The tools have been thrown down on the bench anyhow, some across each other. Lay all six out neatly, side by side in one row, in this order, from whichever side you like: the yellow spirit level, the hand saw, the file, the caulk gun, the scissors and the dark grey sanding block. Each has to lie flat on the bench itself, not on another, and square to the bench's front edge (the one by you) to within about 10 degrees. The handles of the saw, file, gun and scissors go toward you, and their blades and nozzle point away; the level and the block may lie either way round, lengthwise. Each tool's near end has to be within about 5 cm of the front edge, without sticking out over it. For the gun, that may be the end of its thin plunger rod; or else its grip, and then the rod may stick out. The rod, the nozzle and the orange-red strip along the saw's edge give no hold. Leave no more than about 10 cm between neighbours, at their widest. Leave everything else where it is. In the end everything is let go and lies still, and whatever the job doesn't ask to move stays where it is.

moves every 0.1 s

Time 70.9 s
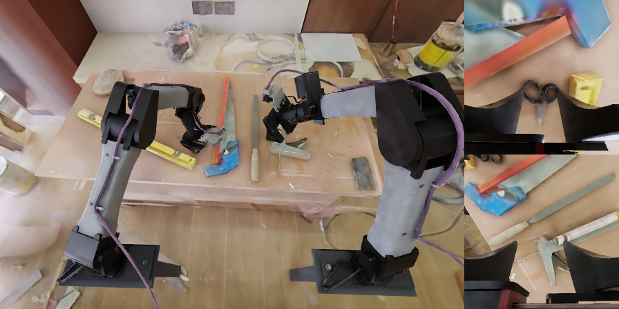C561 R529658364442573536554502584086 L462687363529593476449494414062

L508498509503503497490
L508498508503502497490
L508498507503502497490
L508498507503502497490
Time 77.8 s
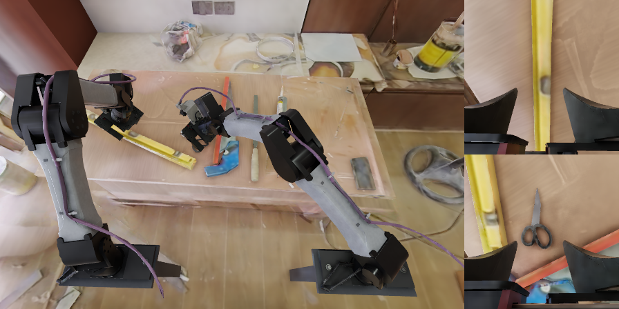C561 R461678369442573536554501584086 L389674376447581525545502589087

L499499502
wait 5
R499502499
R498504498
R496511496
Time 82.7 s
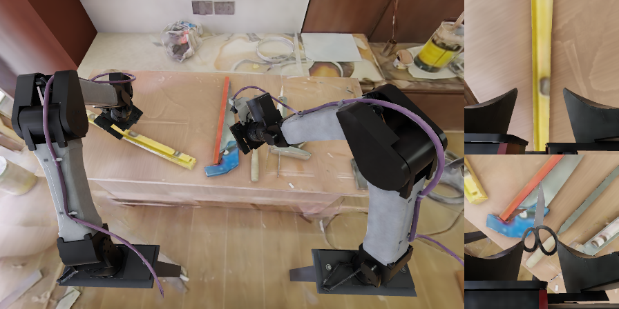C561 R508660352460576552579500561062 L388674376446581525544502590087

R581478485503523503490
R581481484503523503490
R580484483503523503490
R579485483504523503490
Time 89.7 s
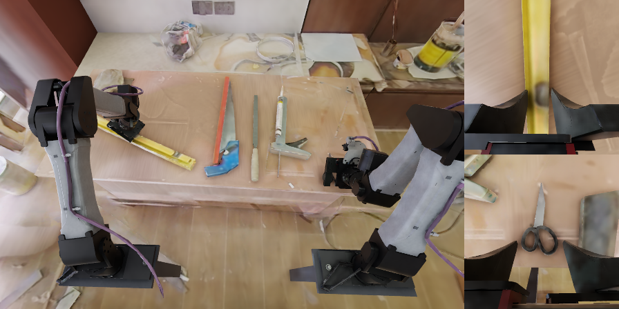C561 R589685331503573568600501495086 L389686376447581526545501589041

hold
R501496502501500500500 L499496501
R501491504502500499500 L498491502501499500490
R502471511503500499500 L498471508504500501490
R502455514503500499500 L497451513507500501490
R503439521501500499500 L500426515507501501490
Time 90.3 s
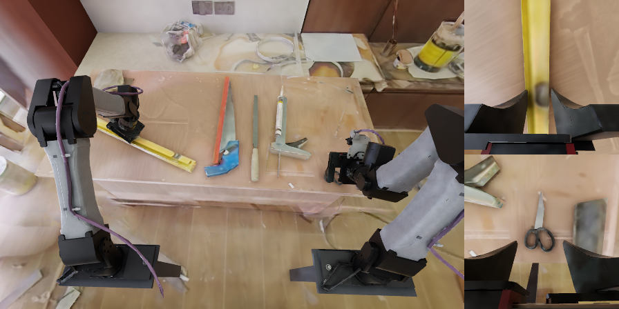C561 R589676332503574567600501495086 L390685373447582521545506589041

R502432526498500499500 L501403521509502501490
R502429530496500499500 L513387536514508502490
R502428531494500499500 L523380551518514503490
R502435527495500499500 L540394561519524503490
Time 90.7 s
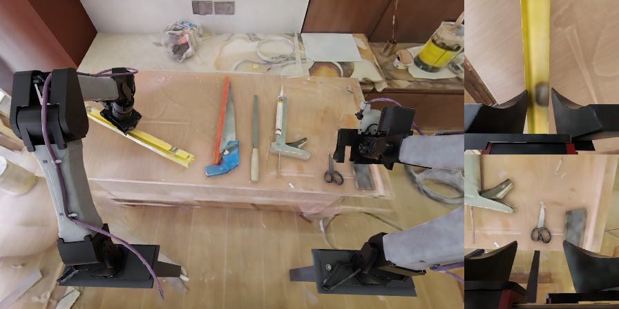C561 R589654337501582557600502496086 L395666375450584523552508585041

R502441526497501499500 L553412559517530502490
R502459520 L560437552512534501490
R501473516 L562452547509536500490
R500486509 L562465547509537500490
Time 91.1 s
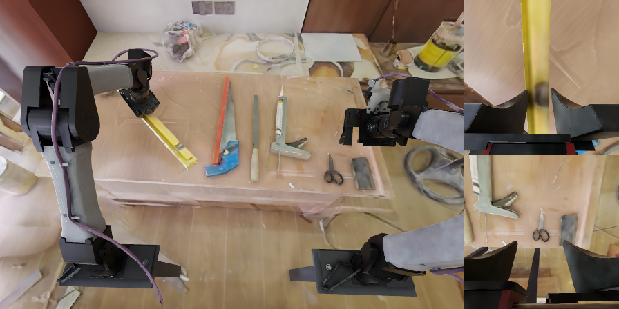C561 R589643342501583556600502495086 L415657386463584541578504562041

R500492506 L562478547508537500490
R500492506 L563498544506537500490
R500492507 L564511540504538500490
R500492507 L564516541505537499490
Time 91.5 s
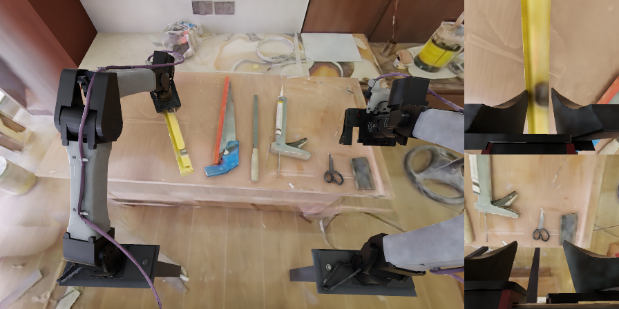C561 R589642342501583555600502495086 L434667394482585549595504530041

R500492507 L563514544507536499490
R500494505 L554509544510531498490
R500498502 L545505542511526497490
L529500535511517497490
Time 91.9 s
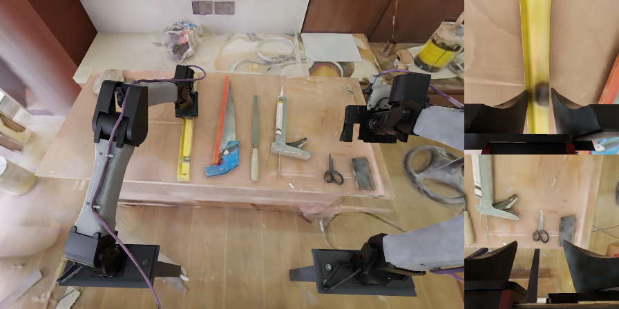C561 R589641343502583556600501495086 L449683400497586551600503501041

L518499531510511497490
L512495524509506497490
L510492522508505497490
L509494518507504497490
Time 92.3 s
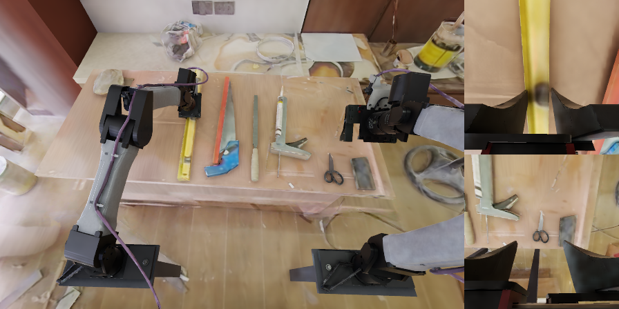C561 R589640343502583556600501495086 L451686403500584554600502496041

L508497516506503498490
L507499513505503498490
L506501512505503498490
L506500510504503498490
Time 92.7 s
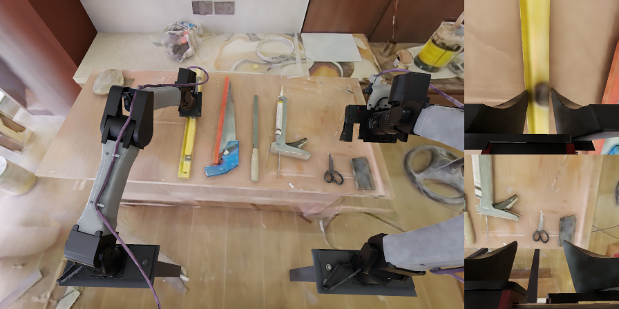C561 R589640343502583556600501495086 L452686405501583556600501496041

L505500508503503498490
L505500507503503499490
L505501507503503499490
L505500507503503499490
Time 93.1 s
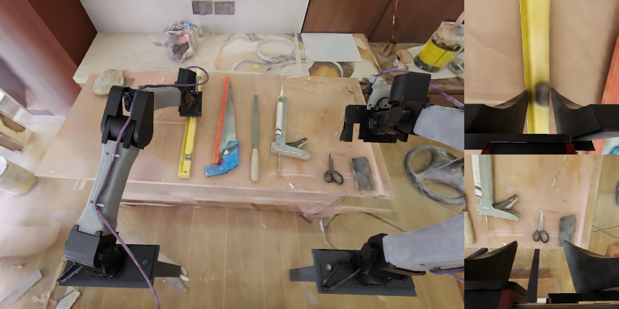C561 R589640343502583556600501495086 L452686405502582557600501495041

L504500505502502499490
L503501503
L502501502
L502501501
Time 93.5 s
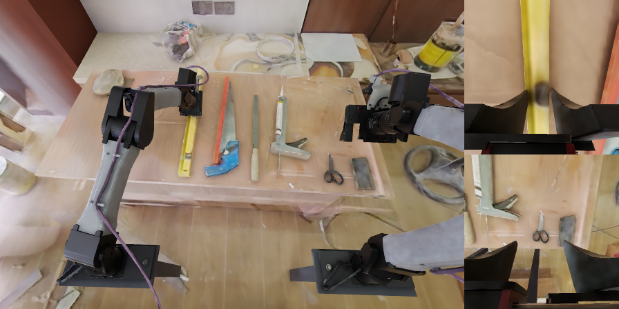C561 R589640343502583556600501495086 L452686407502581558600501495041

hold
hold
hold
L501501499500501500540
L501501499500501500540
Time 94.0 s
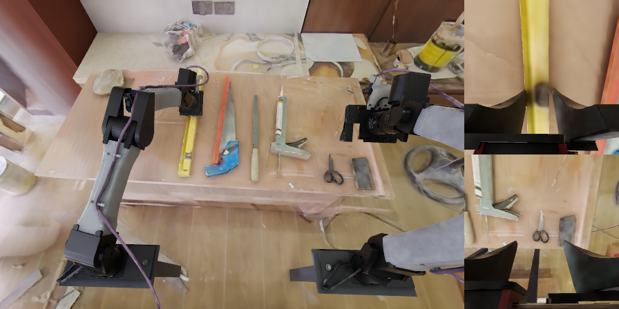C561 R589640343502583556600501495086 L452686407503581559600501494046

L501500499499500500536
L500497499499499500505
L500496499
L500496500
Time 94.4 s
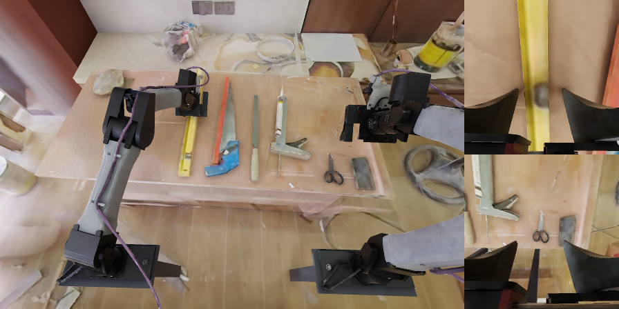C561 R589640343502583556600501495086 L453687407503581558600501493082

L500497500
L501496500
L501494502
L501492502501499499500
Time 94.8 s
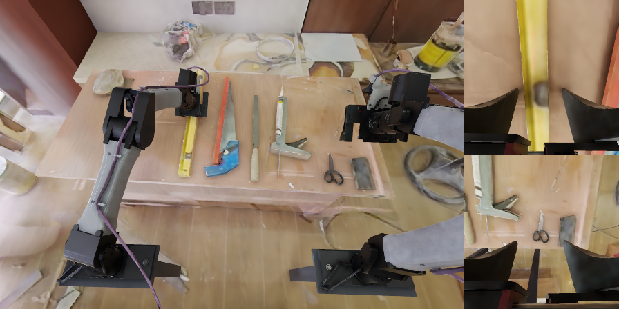C561 R589640343502583556600501495086 L453687406503582557600501493082

L502478506504499498500
L502465510506499498500
L501446505507499498500
L499427500507499497500
